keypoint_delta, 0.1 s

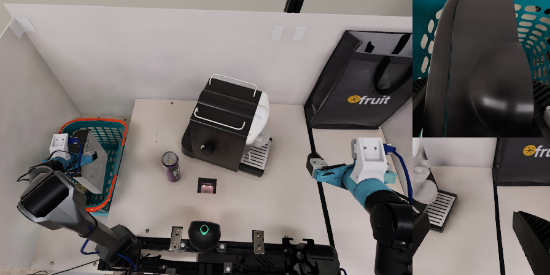R 333 579 283, 6 62 78, 100 -5 -4, 93. L -480 881 439, -4 76 65, 100 0 5, 79. Camera 1072, 1 86 51, 100 -1 0

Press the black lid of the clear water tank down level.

R500500500500500500500500500 L496499500495501500504500501
